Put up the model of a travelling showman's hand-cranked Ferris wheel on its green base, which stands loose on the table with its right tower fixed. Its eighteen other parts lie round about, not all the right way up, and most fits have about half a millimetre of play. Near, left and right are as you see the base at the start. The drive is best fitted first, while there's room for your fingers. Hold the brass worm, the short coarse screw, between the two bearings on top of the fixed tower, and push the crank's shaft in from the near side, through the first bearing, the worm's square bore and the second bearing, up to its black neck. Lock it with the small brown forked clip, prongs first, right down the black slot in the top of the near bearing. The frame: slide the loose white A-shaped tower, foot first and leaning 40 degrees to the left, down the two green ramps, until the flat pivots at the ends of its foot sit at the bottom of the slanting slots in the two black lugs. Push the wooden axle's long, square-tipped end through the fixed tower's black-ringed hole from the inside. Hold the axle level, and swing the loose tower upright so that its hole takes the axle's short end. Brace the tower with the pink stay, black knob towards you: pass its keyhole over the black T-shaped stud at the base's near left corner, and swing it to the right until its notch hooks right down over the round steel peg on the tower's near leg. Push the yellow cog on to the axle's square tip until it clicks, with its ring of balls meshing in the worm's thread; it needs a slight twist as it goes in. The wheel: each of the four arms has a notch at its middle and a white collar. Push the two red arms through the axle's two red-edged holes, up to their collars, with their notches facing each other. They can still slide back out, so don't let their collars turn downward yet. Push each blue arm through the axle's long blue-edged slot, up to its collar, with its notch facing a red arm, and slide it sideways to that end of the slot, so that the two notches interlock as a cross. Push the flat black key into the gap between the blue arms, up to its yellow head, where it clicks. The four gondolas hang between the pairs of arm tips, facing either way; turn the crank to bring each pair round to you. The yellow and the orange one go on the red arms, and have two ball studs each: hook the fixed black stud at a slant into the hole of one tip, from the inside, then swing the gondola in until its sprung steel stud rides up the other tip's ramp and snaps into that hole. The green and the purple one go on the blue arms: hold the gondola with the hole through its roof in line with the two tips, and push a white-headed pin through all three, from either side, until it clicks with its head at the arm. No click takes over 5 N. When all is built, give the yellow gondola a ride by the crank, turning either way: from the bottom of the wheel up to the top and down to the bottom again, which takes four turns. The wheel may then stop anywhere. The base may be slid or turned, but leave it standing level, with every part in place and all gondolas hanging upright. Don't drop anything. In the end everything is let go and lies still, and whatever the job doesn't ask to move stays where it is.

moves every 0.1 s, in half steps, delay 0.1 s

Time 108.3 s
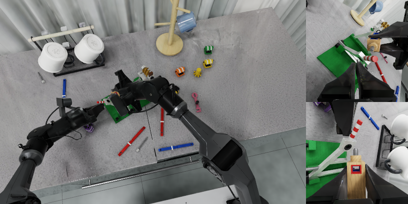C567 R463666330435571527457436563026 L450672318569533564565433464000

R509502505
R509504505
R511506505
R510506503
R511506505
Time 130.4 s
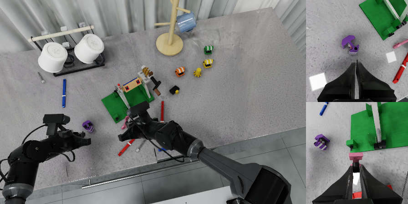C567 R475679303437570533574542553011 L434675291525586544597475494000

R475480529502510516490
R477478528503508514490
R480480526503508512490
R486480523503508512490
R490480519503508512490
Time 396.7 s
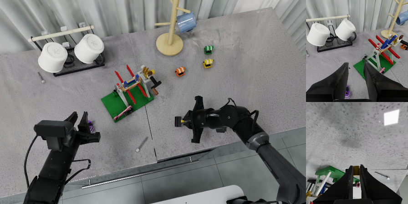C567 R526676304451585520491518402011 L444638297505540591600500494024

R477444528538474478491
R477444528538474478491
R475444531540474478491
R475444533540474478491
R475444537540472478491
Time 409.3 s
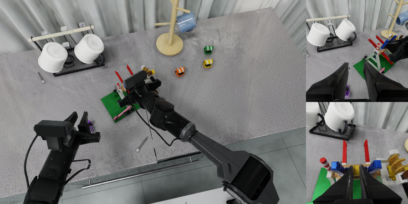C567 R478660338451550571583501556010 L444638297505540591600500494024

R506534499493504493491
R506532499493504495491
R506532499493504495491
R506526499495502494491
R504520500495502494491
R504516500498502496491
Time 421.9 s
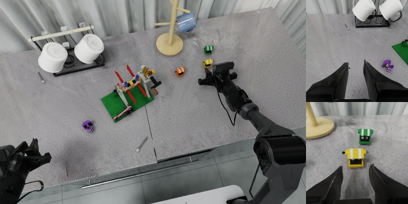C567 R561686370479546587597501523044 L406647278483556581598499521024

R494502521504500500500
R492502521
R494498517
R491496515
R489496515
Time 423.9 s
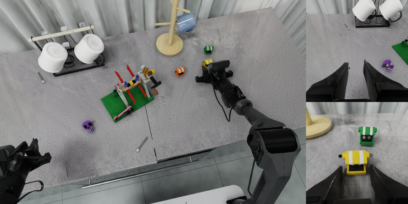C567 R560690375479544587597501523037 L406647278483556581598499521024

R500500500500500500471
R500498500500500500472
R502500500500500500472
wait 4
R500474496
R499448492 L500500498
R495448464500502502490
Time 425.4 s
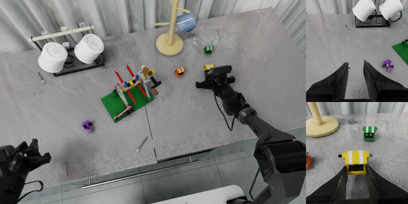C567 R558684363480546587598502521029 L406647278483556581598499521024

R478482444508504503490
R478484444508504503490
R474486438508504503490
R469490427508506503490
R477492446506504501490
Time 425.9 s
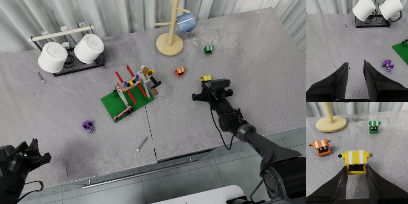C567 R553681348481544588598505518029 L406647278483557581598499521024

R473494448506504501490
R468496443506506501490
R461498431506506501490
R471500449504506500490
R467500453504506500490
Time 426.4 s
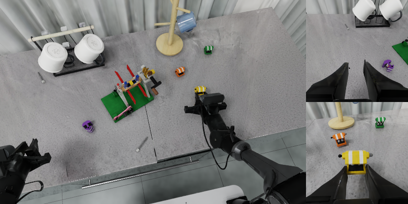C567 R545680335483541590598508515029 L406647278483557581598499521024

R457500452504506500490
R448504443504506500490
R462506456504504498490
R458508462504506496490
R446508463504506496490
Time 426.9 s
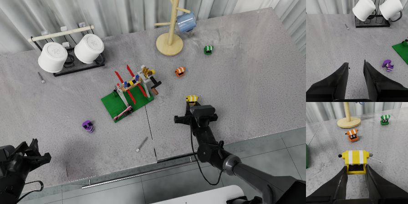C567 R535678325485538591599512511029 L406647278483557581598499521024

R432508460504506496490
R445510473502504496490
R442512480501502494490
R430514485503502494490
R416514486503502494490
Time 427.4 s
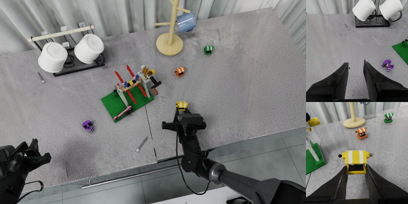C567 R524677318489536593599516506029 L406647277483557581598499521024

R433514488503500492490
R433512494503500492490
R426512501503500492490
R412510505505500493490
R430512503505498491490
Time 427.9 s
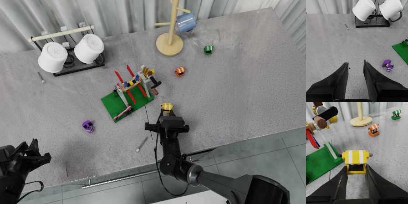C567 R509677317492535593598518501029 L406647277483557581598499521024

R434510506505498491490
R439508512505496491490
R441506514505496491490
R447506509505494491490
R453504509505494491490
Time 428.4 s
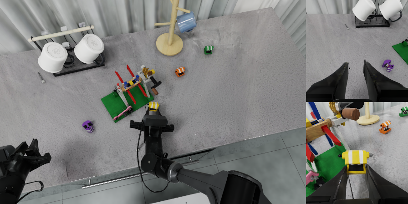C567 R497678319495535594598520497029 L406647277483557581598499521024

R464502505505492491490
R471500507505490489490
R473498509505490489490
R471496511505490491490
R471496511505490491490
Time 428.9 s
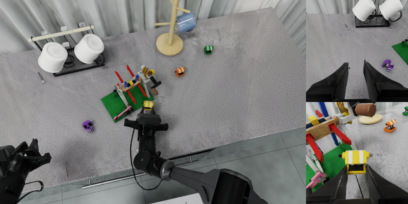C567 R493678320496535594598520496029 L406647277483557581598499521024

R471496513505490491490
R471496513505490491490
R477498510505490491490
R483498508505490491490
R487500507505490491490
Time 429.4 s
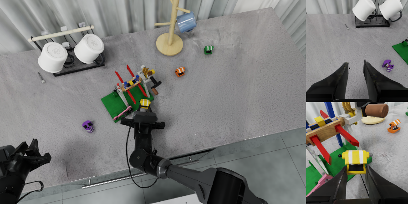C567 R490678321496535593598520496030 L406647277483557581598499521024

R487500507505490491490
R484498506507490491490
R484498506507490491490
R486498505505490493490
R490496503504492496490
R492498501
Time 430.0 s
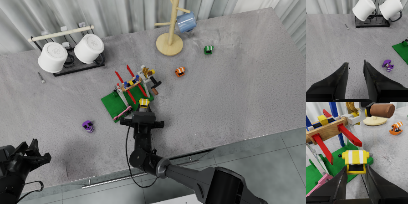C567 R489678322495533594599517499030 L406647277483557581598499521024

hold
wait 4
R498500504
R497498510500500498490
R497498510
R497496508
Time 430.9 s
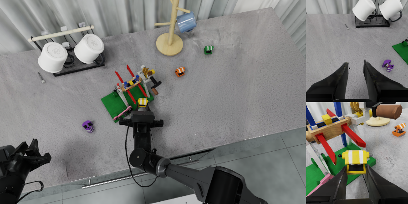C567 R488678323493533594599515501030 L406647277483557581598499521024

R498496504
R498496502
R498496502
R496496502
R494498501
R492500497500494500490
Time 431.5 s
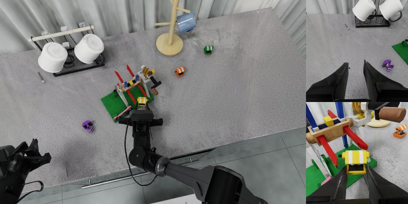C567 R488677323493533594599515502030 L406647277483557581598499521024

R489500495502488498490
R493500495502490498490
R498498496502494500490
R498494496
R497492494
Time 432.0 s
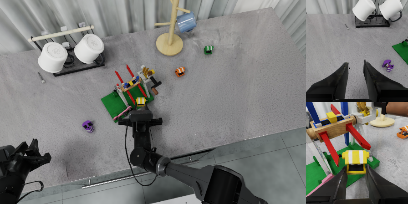C567 R487679323490533594599512506030 L406647277483557581598499521024

R497492494
R497492494
R498494496
R500494496
R500496496
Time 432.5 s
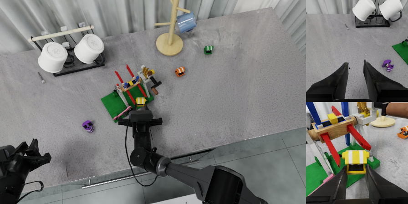C567 R486678323489533594599514507030 L406647277483557581598499521024

hold
hold
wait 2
R494502499502498500490
R487504495504494502490
R488504499506488501490
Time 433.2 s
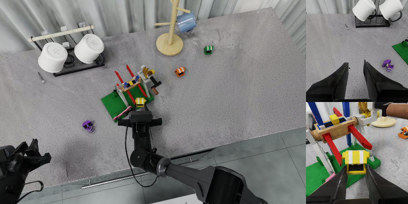C567 R486677323488532594599514508030 L406647277483557581598499521024

R492506503510480499490
R494506505510474495490
R494504505507470491490
R496502504505468489490
R496500504505466489490
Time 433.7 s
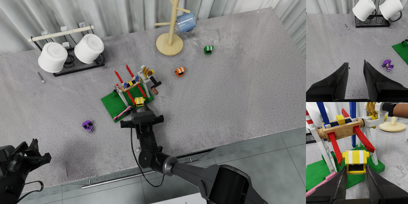C567 R485678324475527593597511523030 L406647277483557581598499521024

R496500504507466489490
R496500504507468491490
R496500504507470491490
R499500506507470491490
R501496510507474493490
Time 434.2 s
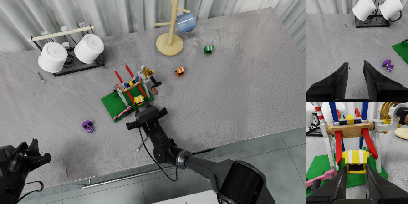C567 R485677325455526585589504546030 L406647277483557581598499521024

R503494512508478495490
R503494508506488497490
R505496506
R505496506497518506490
R507496507493534511490
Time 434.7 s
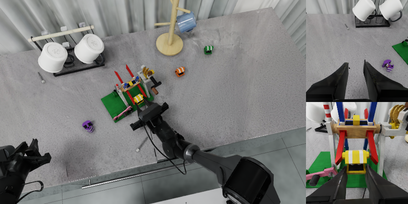C567 R485677326444526579582499558030 L406647277483557581598499521024

R507496507491544513490
R509498509491550515490
R500500500500500500490
R500500500500500500490
hold
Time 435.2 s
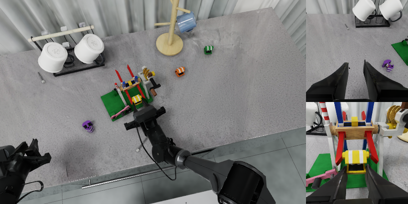C567 R484677325454527585588501547030 L406647277483557581598499521024

R502498502500506502490
R502498504500506502490
R502498504500506502490
R502498504500506502516
R502498504500506502516
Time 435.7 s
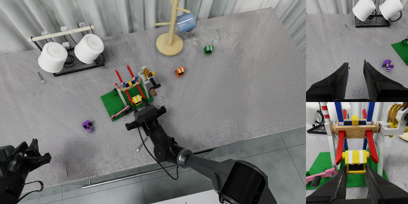C567 R484677325454527584588501548030 L406647277483557581598499521024

R502498504500506502513
R505496508
R507496509
R505498508
R503500506
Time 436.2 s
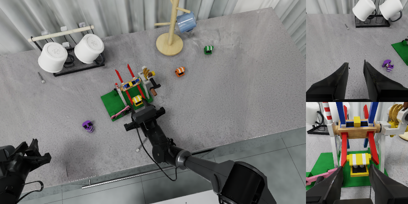C567 R483676324455527585588502547044 L406647277483557581598499521024

R516496482
R528490461
R541474444502500498500
R546458439504500498500
R553426443509500491500
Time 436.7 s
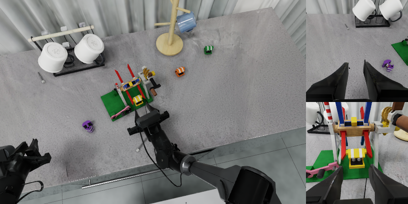C567 R488674319456527585589501546044 L406647277483557581598499521024

R559406450515500485500
R565404468522498476500
R567416483527498467500
R545462506521496470500
R524502520516496474500
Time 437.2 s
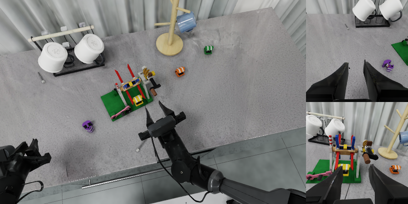C567 R500653312458518589588485544044 L406647277483557581598499521024

R508526525508496481500
R500530520506494483500
R498532518503494486500
R498532516503496488500
R497532514501496488500
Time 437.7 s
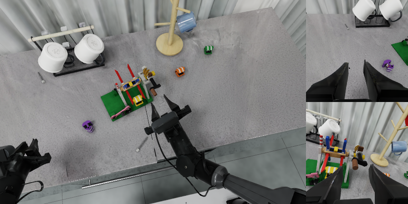C567 R503652317459514590586473543044 L406647277483557581598499521024

R497532514501496490500
R500530516501498490500
R497528510499498492500
R496524504499498494500
R498520502
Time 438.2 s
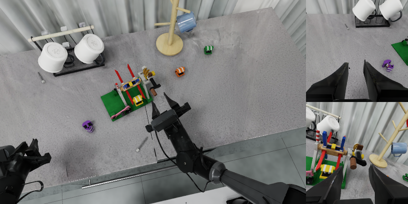C567 R503654320459514590584468543044 L406647277483557581598499521024

R498518502
R498520502
R498520500
R500516500
R500510500
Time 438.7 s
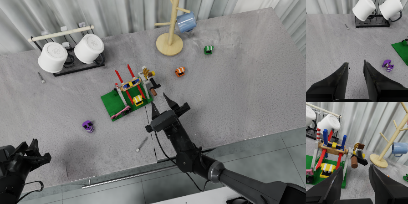C567 R503655320459514590584467544044 L406647277483557581598499521024

R500506500
hold
hold
hold
hold
R495498511500498500483
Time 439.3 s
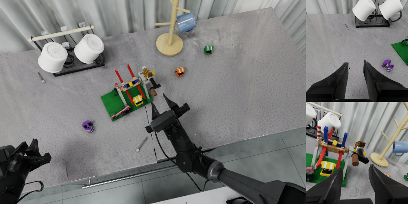C567 R503656320459515590583467544044 L406647277483557581598499521024

R490500519500496500483
R486500523500496500492
R482498522
R484498518
R487496511
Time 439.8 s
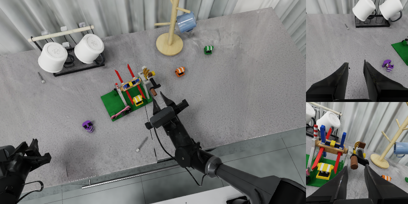C567 R502657323458515590583466545028 L406647277483557581598499521024

R489496511
R487496513
R487496515
R487494513
R491494509
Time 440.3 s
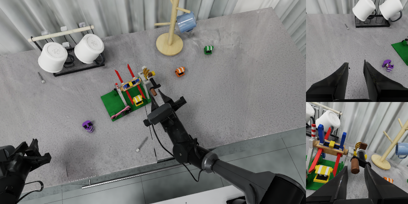C567 R501658326458515589583466545028 L406647277483557581598499521024

R492492505
R494490501
R496490500
R496490500
R496490500
R496490500
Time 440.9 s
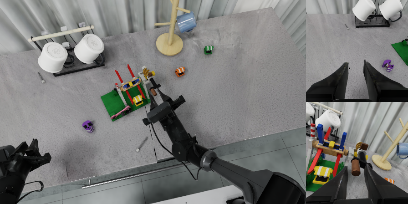C567 R500658327457516589582466545028 L406647277483557581598499521024

R498492500
R500494500
R502496498
R502496500
hold
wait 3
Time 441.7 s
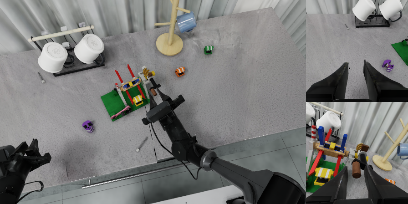C567 R499658327457516589582466546028 L406647277483557581598499521024

hold
hold
hold
R500500500500500500472
R500500500500500500472
R500502500500500500487
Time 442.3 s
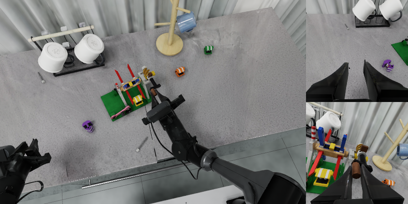C567 R499658327457515589582467546013 L406647277483557581598499521024

R500500498500500500488
R500500500500500500488
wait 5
R502484502
R504466504504502502490
R515462511
R523466514
R530478517502500500490
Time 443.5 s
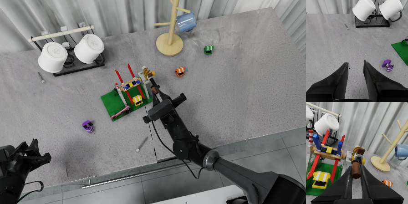C567 R501655328458515589583467545013 L406647277483557581598499521024

R534488521
R532504519500500500490
R530514515
R521510510
R515516507
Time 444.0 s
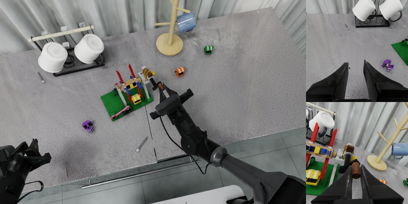C567 R507655331457517589583467546013 L406647277483557581598499521024

R511520505500502500490
R511524505
R511522505
R506524503500502498490
R504528504
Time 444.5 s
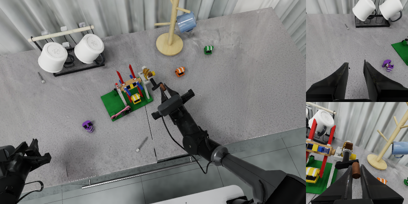C567 R508657332457516589583468546013 L406647277483557581598499521024

R502530502
R500530500
R498524498
R494518499502500500490
R494516499
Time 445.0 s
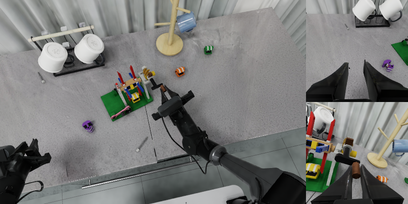C567 R508659332457516589583468546013 L406647277483557581598499521024

R496514498
R496512498
R496512498
R496512498
R496512498
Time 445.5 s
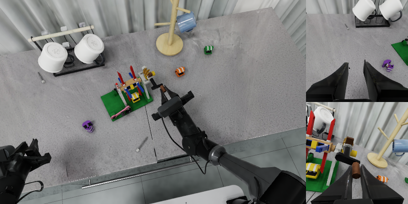C567 R508660332457516589583467546013 L406647277483557581598499521024

R496510498
R498506500
hold
hold
hold
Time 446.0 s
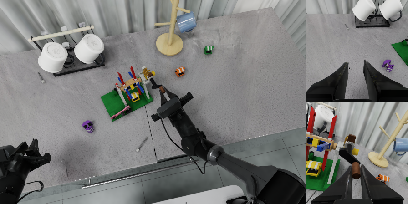C567 R507661332457516589583467546013 L406647277483557581598499521024

hold
R500498500502500500515 L476502518496492498500
R500498500502500500515 L451502537492486497500
R500498500502500500511 L431500553491480495500
L444500542494484497500
R509500485 L444504544494484499500
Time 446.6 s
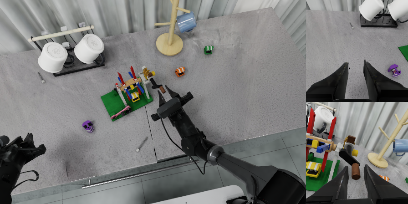C567 R507661332457515589583467545026 L399648283480561577596498527024

R515498470498500500500 L438506548494482499500
R520492460 L429506557494480499500
R517484470 L444502544496484500500
R530488475496502502500 L446502543498484502500
R544496476492502503500 L442506548496484502500
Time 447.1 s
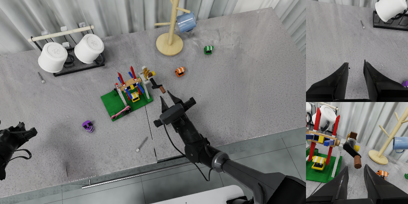C567 R510661326456516589582468547026 L388652292474567570592496538024

R554502473488502503500 L435508557496482502500
R542508482488502503500 L452502543498488502500
R551514491482504504500 L454504541498488502500
R566520500478506504500 L450506545496488502500
R581526502472506505500 L443512552496486502500
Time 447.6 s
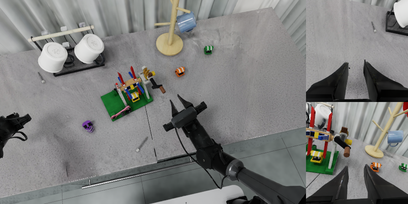C567 R520660322458521588584473546026 L378658301469570564588496548024

R560524500478504504500 L455504536496490504500
R557526511476508504500 L457504536496488504500
R560528522474512505500 L452504539496488504500
R573532531470516505500 L444506548498486504500
R555522525478512504500 L459498534499490506500
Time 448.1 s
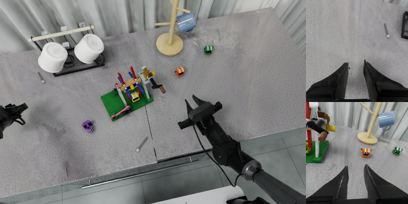C567 R534665324463533587588483544026 L368666311465575557583496556024

R550518535480514504500 L477482514501494508500
R551518549478518504500 L490466501503498510500
R560522562474522505500 L496456496505500510500
R545526546478516504500 L498454498505500510500
R541528548478514502500 L498454498505500510500
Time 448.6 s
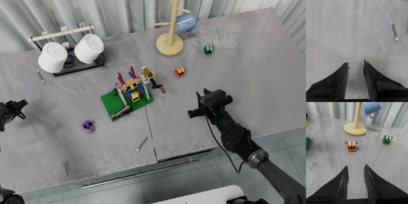C567 R544667332471543586593490536026 L364671314464576553581497559024

R540530558478516502500 L498454496505500510500
R547530572476518502500 L500460496505502508500
R535524553482514502500 L502468498503502506500
R533522555484514504500 L502480500
R532522563484514504500 L500492500
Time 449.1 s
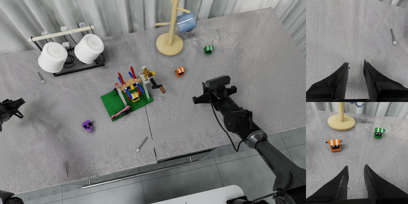C567 R551671344479552583596493529026 L363666314462574555581498559024

R535522575482516506500
R529516553486512505500
R525514554488510503500
R524512564488510503500
R527512576488512505500
